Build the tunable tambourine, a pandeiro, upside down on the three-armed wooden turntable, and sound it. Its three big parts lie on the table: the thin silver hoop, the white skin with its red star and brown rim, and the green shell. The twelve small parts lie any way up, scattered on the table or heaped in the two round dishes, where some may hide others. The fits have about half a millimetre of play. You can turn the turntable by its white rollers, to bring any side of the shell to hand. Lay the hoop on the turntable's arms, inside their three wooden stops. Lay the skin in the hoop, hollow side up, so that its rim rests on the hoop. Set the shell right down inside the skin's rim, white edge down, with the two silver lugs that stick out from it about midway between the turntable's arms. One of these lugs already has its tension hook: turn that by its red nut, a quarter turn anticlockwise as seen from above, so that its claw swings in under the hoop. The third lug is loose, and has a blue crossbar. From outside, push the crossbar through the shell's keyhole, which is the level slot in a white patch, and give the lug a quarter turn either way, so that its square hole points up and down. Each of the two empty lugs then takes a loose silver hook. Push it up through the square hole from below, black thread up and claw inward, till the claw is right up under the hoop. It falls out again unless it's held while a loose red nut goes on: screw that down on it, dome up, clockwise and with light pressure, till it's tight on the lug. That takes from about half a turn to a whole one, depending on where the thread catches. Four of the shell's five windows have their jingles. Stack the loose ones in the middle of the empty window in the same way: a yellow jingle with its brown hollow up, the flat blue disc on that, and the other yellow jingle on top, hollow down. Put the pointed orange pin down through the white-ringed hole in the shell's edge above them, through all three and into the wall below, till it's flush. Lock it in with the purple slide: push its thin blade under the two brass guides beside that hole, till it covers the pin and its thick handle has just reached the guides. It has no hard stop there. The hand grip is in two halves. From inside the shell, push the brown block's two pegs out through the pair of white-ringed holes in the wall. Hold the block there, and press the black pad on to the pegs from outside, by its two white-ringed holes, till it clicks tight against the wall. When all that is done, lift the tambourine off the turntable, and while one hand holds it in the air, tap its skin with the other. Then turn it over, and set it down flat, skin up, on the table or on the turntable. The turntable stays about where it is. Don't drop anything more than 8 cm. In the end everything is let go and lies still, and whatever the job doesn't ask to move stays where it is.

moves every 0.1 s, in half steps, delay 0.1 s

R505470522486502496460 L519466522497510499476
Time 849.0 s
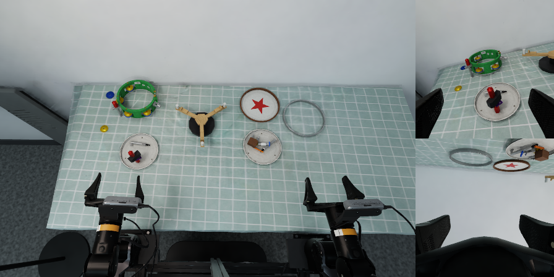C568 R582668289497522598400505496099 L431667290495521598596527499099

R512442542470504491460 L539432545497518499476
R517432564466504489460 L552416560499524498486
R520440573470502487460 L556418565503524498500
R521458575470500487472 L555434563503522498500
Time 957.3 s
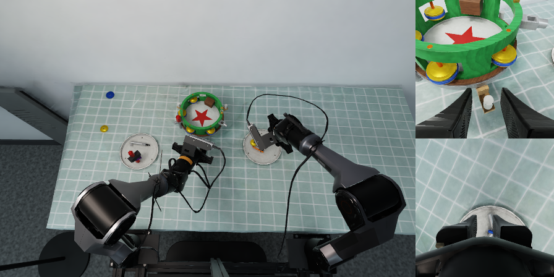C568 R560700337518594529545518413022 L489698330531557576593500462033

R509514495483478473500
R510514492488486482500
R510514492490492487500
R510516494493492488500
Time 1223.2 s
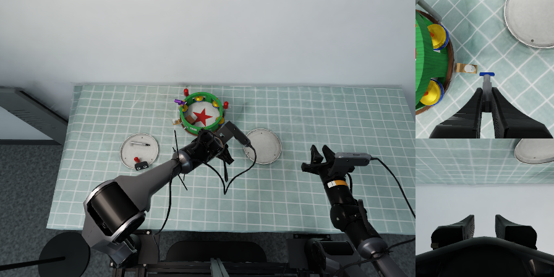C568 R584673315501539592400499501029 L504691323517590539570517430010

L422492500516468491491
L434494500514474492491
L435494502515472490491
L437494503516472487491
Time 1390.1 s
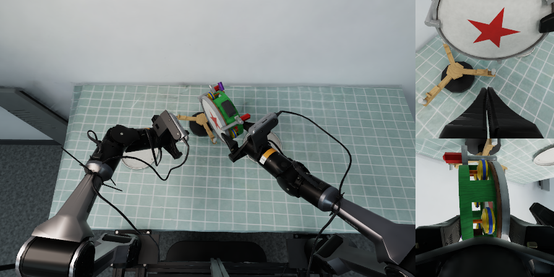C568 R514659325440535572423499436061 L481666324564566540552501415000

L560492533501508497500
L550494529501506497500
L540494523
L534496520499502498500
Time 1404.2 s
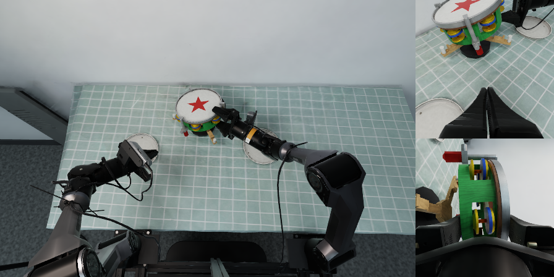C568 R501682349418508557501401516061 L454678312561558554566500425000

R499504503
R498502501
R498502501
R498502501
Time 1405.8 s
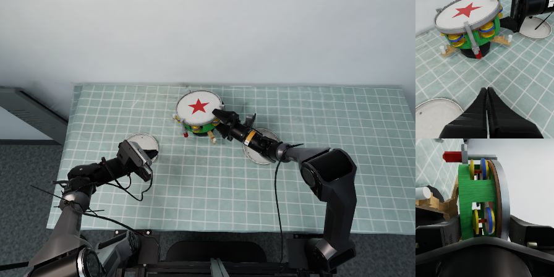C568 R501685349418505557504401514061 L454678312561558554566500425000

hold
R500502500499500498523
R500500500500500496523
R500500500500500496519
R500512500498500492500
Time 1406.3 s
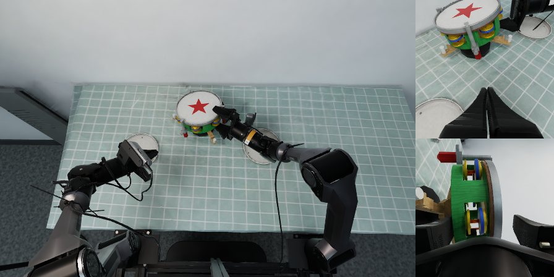C568 R501683349418503558505401512082 L454678312561558554566500425000

R502518499494500490500
R502516499496500489500
R502512499496500489500
R500508500498500492500
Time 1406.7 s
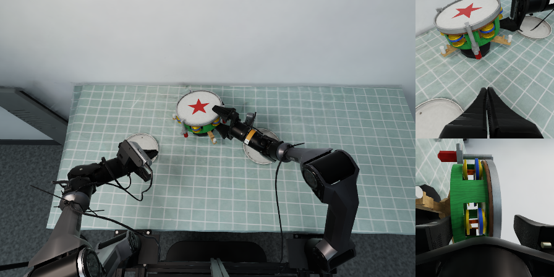C568 R501684349419506558502401513083 L454678312561558554566500425000

R498512497499498489500
R497518495498498485500
R495524496499498482500
R495528496500498479500
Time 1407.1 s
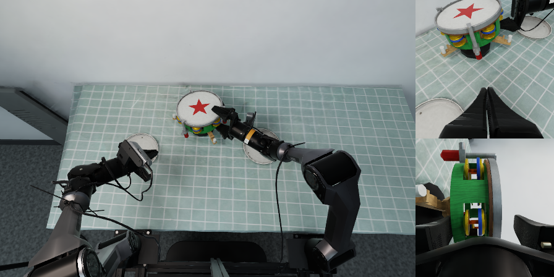C568 R501685349419510558498401514083 L454678312561558554566500425000

R495530496500498479500
R495528496500496479500
R495522496500496484500
R495520496499498487500
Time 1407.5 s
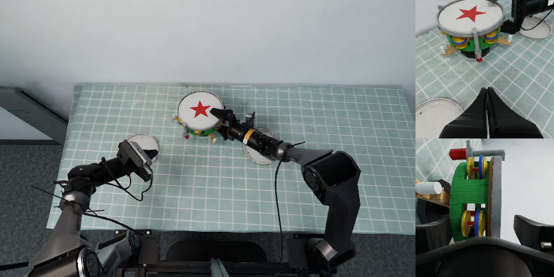C568 R501689349420518558488402514083 L454678312561558554566500425000

R496520497499498487500
R496518497499498489500
R498518497501498493512
R498520497500498496512
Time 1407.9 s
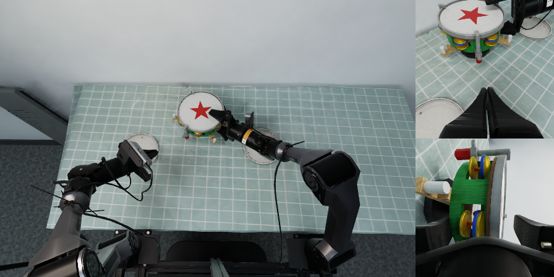C568 R500690349421521557484402514086 L454678312561558554566500425000

R499522494500498496507
R499524494497498495500
R501526493495500496500
R502528495494500494500
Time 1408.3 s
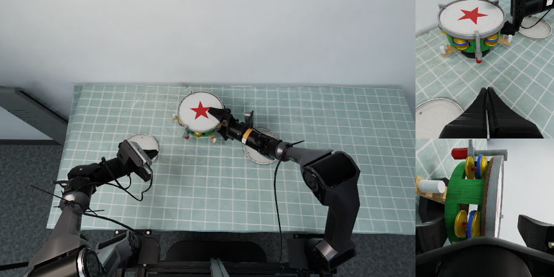C568 R500689350420520557484402511095 L454678312561558554566500425000

R501528493494500494500
R501528493494500494500
R502528495494500494500
R503526496494500497500
R504522495494500497500
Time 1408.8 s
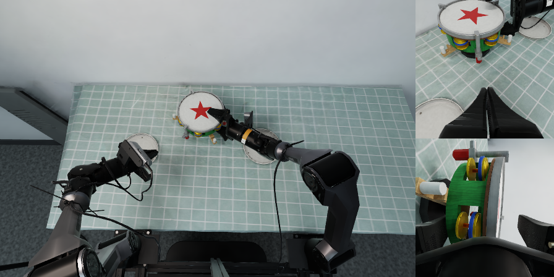C568 R500690349420521557483402511095 L454678312561558554566500425000

R503514496
R503508496
R501504497
R501504497
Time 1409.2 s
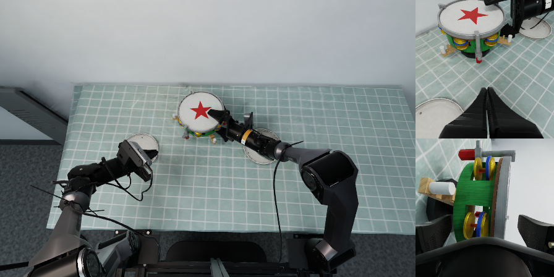C568 R500692349421522557482403513095 L454678312561558554566500425000

hold
hold
hold
hold
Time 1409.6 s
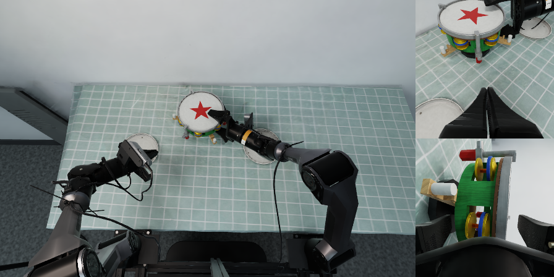C568 R500692349421523557482403514095 L454678312561558554566500425000

hold
R512498493
R523498487
R531494481
R533482482
R542464477508500502500
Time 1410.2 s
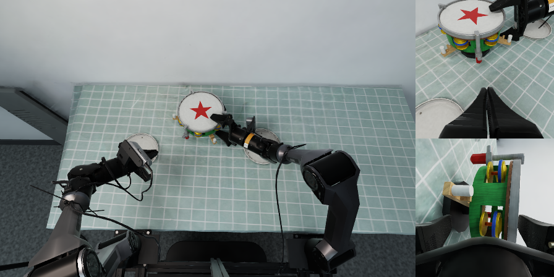C568 R503695346421526556481403517095 L454678312561558554566500425000

R548454471508500502500
R535458481508500502500
R533452482508500502500
R534446479508500502500
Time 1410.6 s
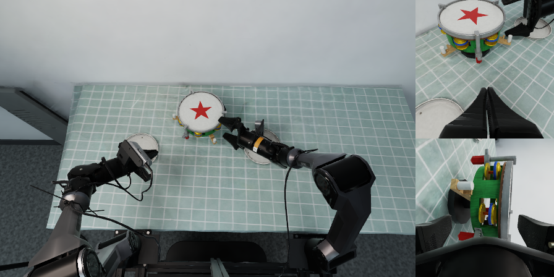C568 R510692341421526556481403517095 L454678312561558554566500425000

R542436472506500503500
R544434471
R531450481
R516468491
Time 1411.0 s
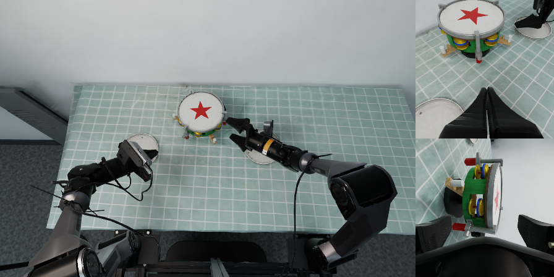C568 R516685337421524556481403515095 L454678312561558554566500425000

R506482499
R504486503
R504484503
R504484503
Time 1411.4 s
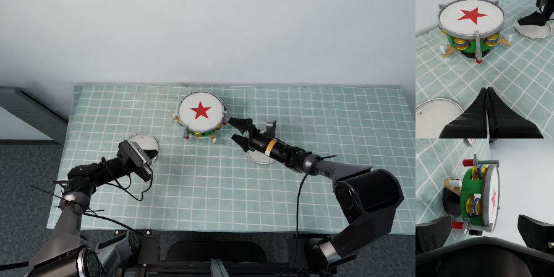C568 R517683336421524556481403515095 L454678312561558554566500425000

R504488503
R501492502
R500496500
hold
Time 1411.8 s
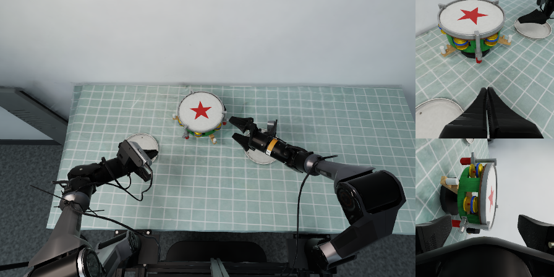C568 R517682336421523557482403514095 L454678312561558554566500425000

hold
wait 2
L500500500500498500540
L500500500500500500540
L498500501500500500529
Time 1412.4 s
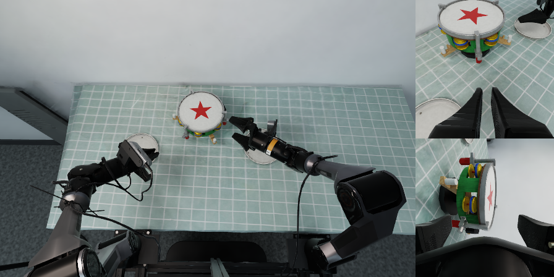C568 R517682336421523557482403514095 L454678312561558554566500425020

L498500501500500500509
hold
hold
hold
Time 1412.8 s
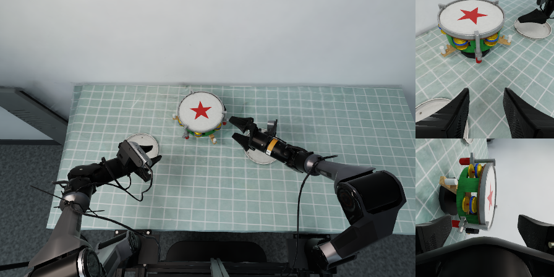C568 R517682336421523557482403514095 L454678312561558554567500425039

hold
hold
hold
hold
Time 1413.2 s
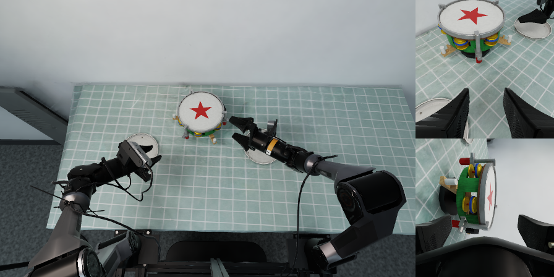C568 R517682336421523557482403514095 L454678312561558554567500425039

hold
hold
hold
hold
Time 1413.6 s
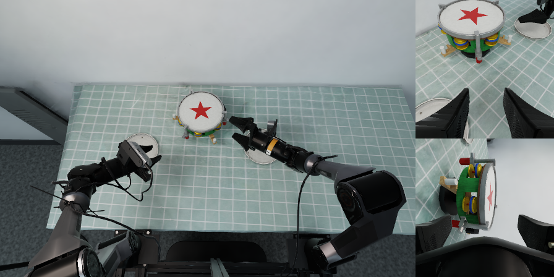C568 R517682336421523557482403514095 L454678312561558554567500425039

hold
hold
hold
